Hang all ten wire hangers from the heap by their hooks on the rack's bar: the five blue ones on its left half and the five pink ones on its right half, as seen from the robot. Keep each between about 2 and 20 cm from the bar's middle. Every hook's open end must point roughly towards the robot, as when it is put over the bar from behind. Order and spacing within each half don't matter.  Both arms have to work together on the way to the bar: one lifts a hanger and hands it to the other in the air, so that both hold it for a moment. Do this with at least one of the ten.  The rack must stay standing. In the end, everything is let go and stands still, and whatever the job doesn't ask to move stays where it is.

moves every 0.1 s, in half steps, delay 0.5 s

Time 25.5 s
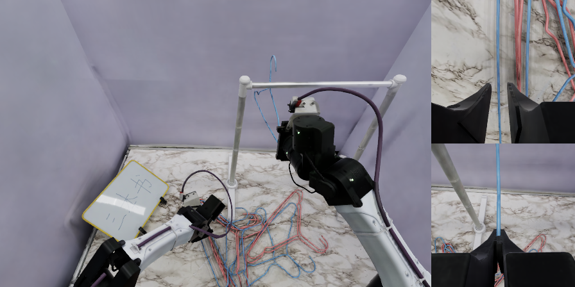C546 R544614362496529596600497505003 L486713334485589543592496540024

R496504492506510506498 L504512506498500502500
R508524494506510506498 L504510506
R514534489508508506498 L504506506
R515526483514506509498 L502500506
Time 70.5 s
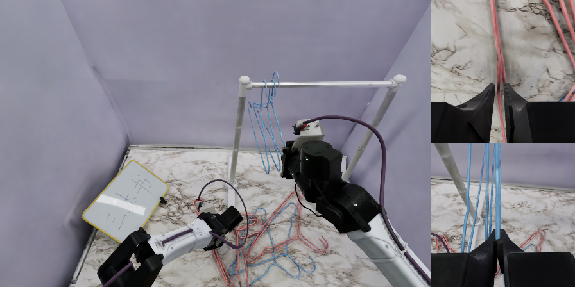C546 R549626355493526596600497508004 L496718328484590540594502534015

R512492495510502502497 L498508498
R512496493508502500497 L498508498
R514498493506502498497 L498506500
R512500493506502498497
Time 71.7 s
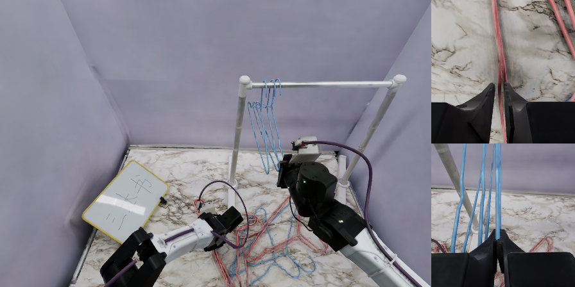C546 R549633356493516598600500507004 L496720328483591538594503534015

R510496494
R506496494
R504496498
R502496500
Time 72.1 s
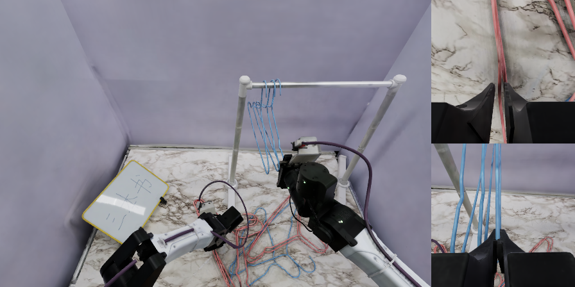C546 R549633356493516598600499507004 L496720328483591538594503534015

R500496500
R500496500
R500496500
R500496500
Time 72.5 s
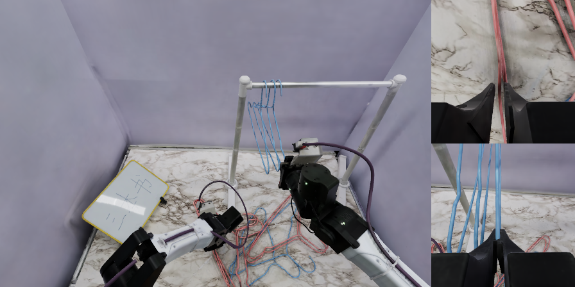C546 R550633355494517598600498507004 L496720328483591538594503534015

R498496500
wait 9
R500496500500500500515 L500500498500500500486
R500496500500500500515 L500500498500500500486
R500496500500500500514 L500500498500500500492
hold
hold
hold
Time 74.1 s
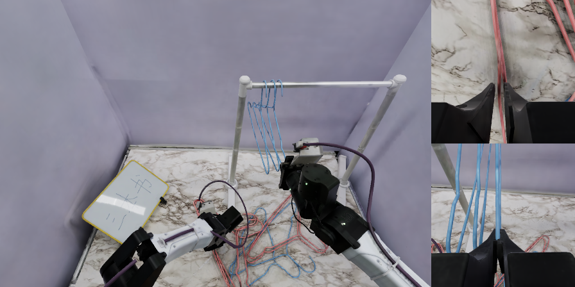C546 R550633355494517598600498506004 L496720328483591539594503534008

hold
R501504478
R502508454
R505512426 L498490498
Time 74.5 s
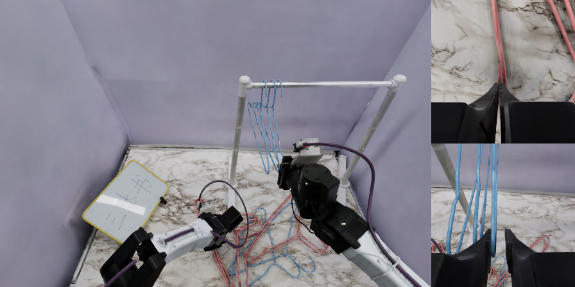C546 R550632355494516598600498506018 L496720328483591539594503534004

R506522408 L498478498
R508534420494502496500 L498472498500502500497
R491538428495496484500 L498446500500506500497
R471542435499488472500 L498420502502510500497
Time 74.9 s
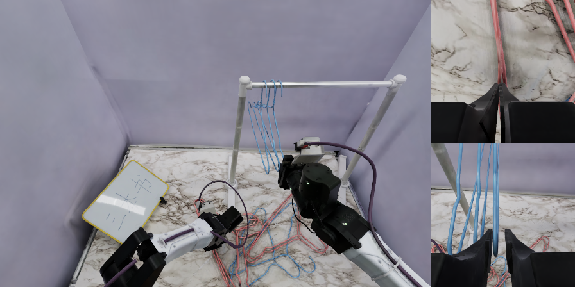C546 R550631353494515599600498506018 L496720328483591539594503534004

R468546453499488472500 L498418504502510500497
R466542468502484466540 L496402508506520498497
R467530482508482464540 L490394510506528498497
R471524489508484468534 L488408509506528500497
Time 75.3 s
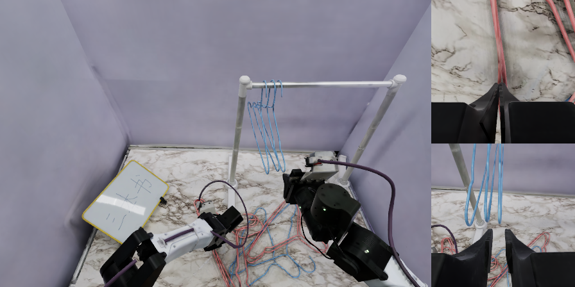C546 R550627339491510599600500509018 L496720328483591538594504533004

R467528488512478465507 L486408511506536500497
R469534489518476463500 L489412513508544500497
R469546489522472459500 L485420513508552502497
R468548492526468457500 L485418515510556500497
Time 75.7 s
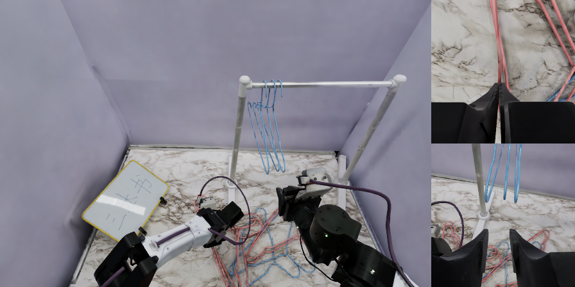C546 R545630332484510598598488518056 L496710328485591539596505526004

R470546493530468457500 L489422517512560497497
R472544495534466458500 L491430516512562497497
R474544495536466458500 L495436518512562497497
R476542495536466460500 L497440520512564497497
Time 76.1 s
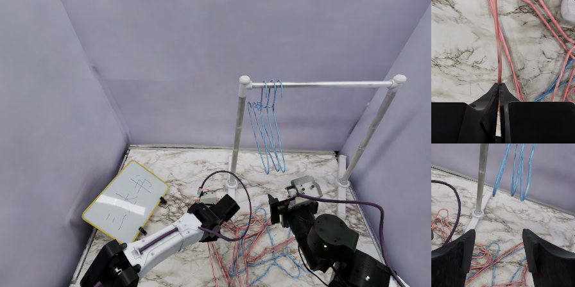C546 R543634329477507597593471524063 L493701329491590543599506509004

R480540499538468460500 L499444518514564497497
R482542499538468460500 L499442518514564495497
R482544497538466460500 L501438518516564493497
R482544495538466460500 L503438518516564493497
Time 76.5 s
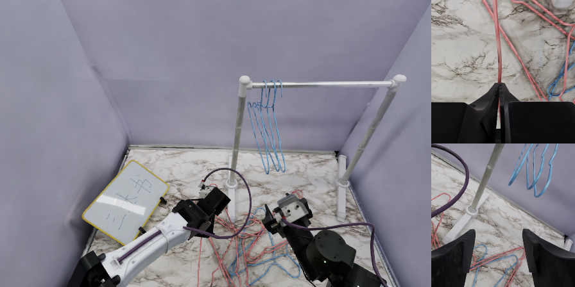C546 R541642327464501593581450532063 L489693330502589545598507483004

R484544495538466460500 L507440518516564493497
R482546493540464460500 L511440516518566491497
R484550491540464460500 L513444513516566491497
R481550489540464460500 L512446509516566491497
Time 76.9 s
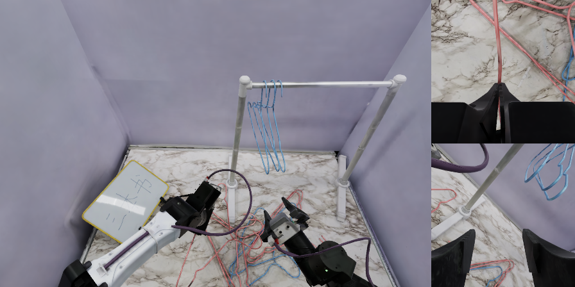C546 R541649328453496588566432532063 L487689331513589544590508457004

R481548485540462460500 L512450509514566493497
R479546483540462462500 L512454507514566493497
R479554485538460460500 L510458508512566493497
R477560483536460460500 L510464508510566496497
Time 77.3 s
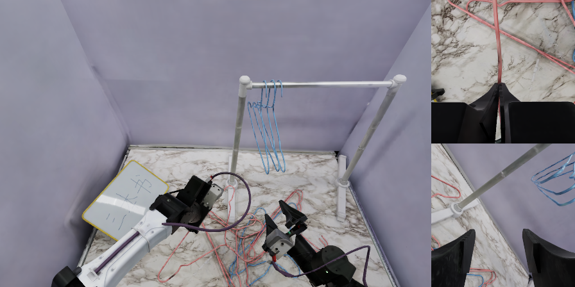C546 R542657329441493581547416527063 L485686333524588541575510435004

R477560481536458460500 L510470506508566496497
R477558477538456462500 L512476505506568498497
R473558473538454464500 L510480504504568498497
R473558471536452466500 L510480502504568498497
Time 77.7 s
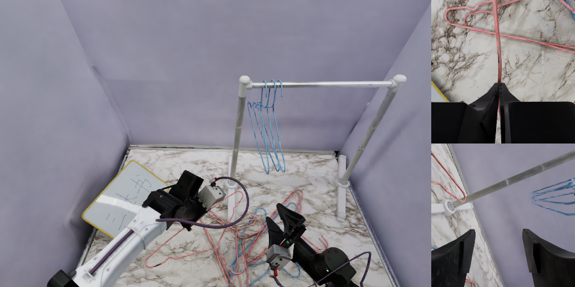C546 R543663329430492571528406517063 L484683334534587535554512417004

R460552468533448470500 L508480502504566496497
R456544466531444473500 L508480500504566496497
R438532465523440481500 L508480498502562496497
R430514469515440487500 L508482496502556496497
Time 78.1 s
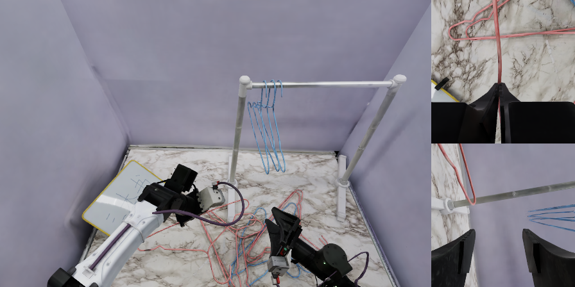C546 R542671330419497559508401506063 L483682335541587526529515405004

R439500475512452493500 L510482492500544494497
R445502475506458496500 L510484490500536494497
R453516472500464496500 L510482492498528492497
R455524476496468496500 L512482493498524492497
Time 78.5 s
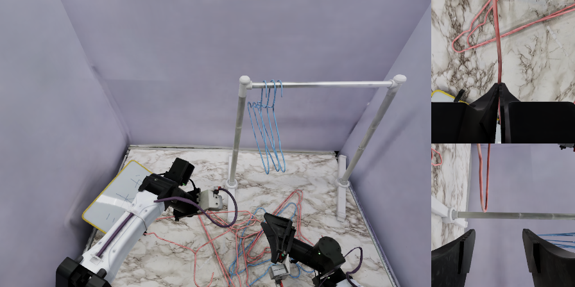C546 R538679328409504540494400495063 L482681337545588515501516401004

R461524480494472496500 L510482494498518492497
R473520481494480496500 L512484493498514490497
R477516483496482496500 L512484491498510490497
R479520485494484496500 L512484493498506490497
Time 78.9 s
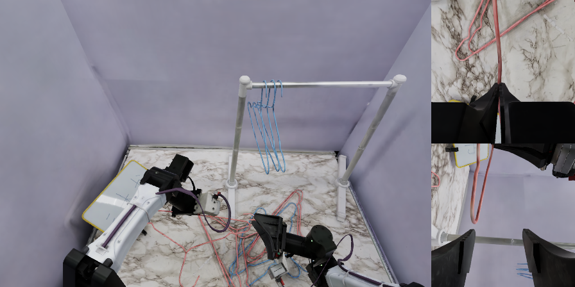C546 R530676328403503523494401487063 L482681337545589508483517403004

R475522485492482496500 L512484493498504490497
R473524487492482494500 L512484493498504492497
R475526485492484494500 L512484495498502492497
R483528487490486494500 L508488498498502494497
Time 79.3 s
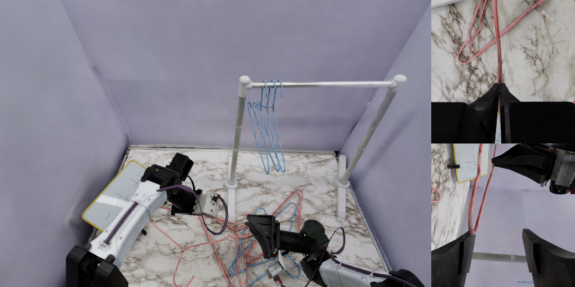C546 R526677328401503515494401486063 L482681337546589505477517404004

R489534484488488495500 L504496498
R493536486488490495500
R493534488488492495500
R493532488488492495500
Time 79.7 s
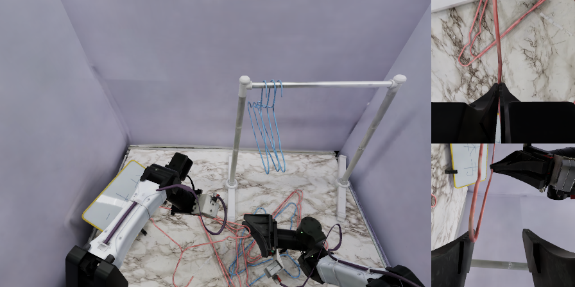C546 R522675328401503511495401484063 L482680337548588504476517404004

R493530488488492495500
R495528488490494494500
R498520490492496496500
R500512494
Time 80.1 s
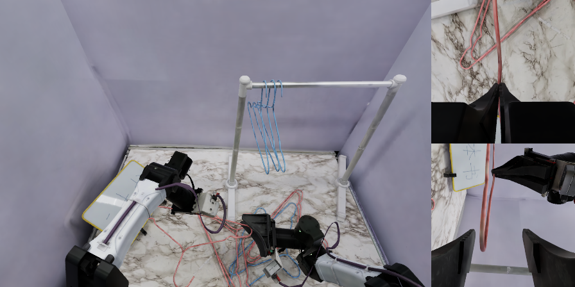C546 R522676327400503509495401484063 L483679337549587503476517404004

R500508496
R500506498
R502504498
hold
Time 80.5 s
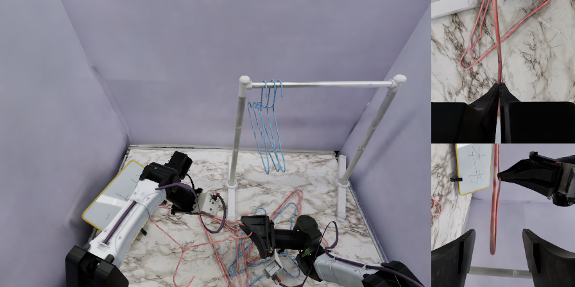C546 R521679326400505507494401488063 L483679337549587503476517404004

hold
hold
hold
R502502500500500500460
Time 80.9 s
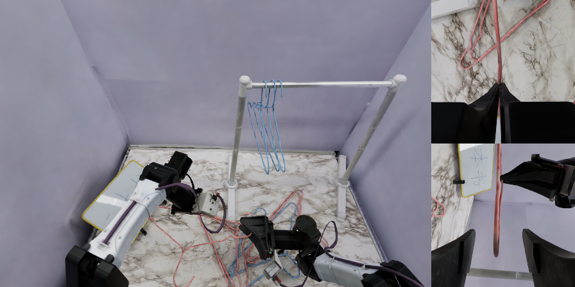C546 R521679326400506506493401489063 L483679337549587503476517404004

R502502500500500500460
R500500500500500500460
R500500500500500500475
R500500500500500500480
R500500500500500500494
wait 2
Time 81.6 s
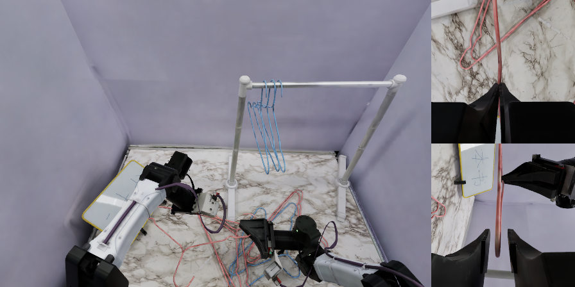C546 R521680326400506506493401489020 L483679337549587503476517404004

hold
hold
hold
L500502500500500500527
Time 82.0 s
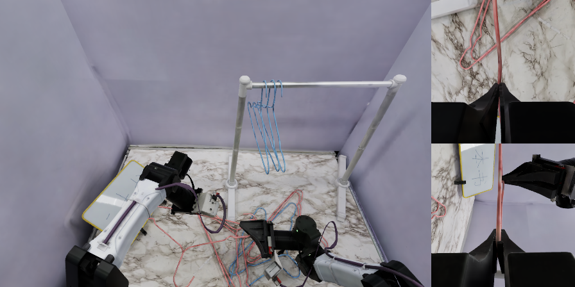C546 R521680326400506506493401489004 L483679337549587503476517404004

L500502500500500500527
L500502500500500500523
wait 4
L500484500506496498507
L500466500512492497507
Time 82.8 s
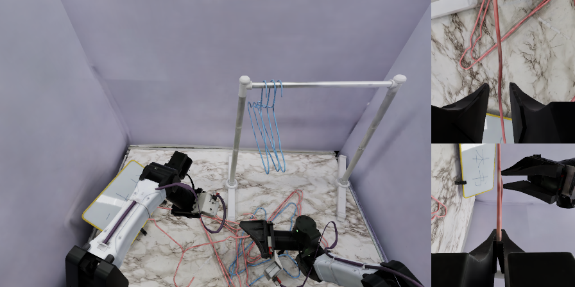C546 R521680326400506506493401489004 L483679337549587503476517404029

R520498497 L500450502518490495505
R538496494498502502497 L502434502524488493500
R559496485490504502497 L504426504528486491500
R577486482486508503497 L506424506527486489500
R579480478476510503497 L506432510527486489488
R579484476466512504497 L508438510526488491488
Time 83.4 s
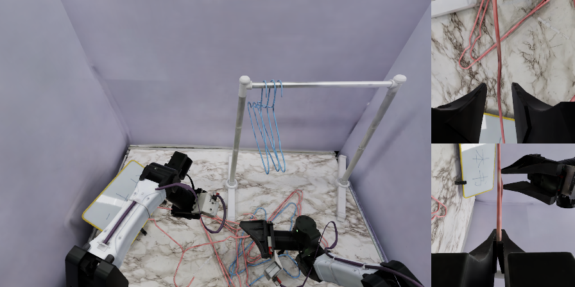C546 R521680326400506505493401489004 L483678336549587504477517404036

R573498477454514502497 L510444510524490491491
R569510477446514503497 L510450508522490491500
R563516479440516503497 L510450510522488491500
R559520479436516503497 L512448509524484489500
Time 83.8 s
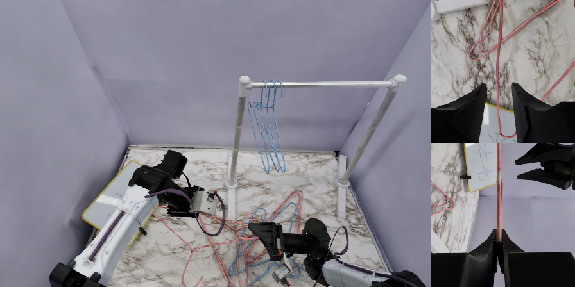C546 R532679324401506511494400494004 L482670336551584516484527405033

R555522479434518503497 L514454509523476487500
R555520481434518505497 L516458507521470485500
R557508485436520505497 L519466511517464483500
R559500485440522507497 L521470515515462483500
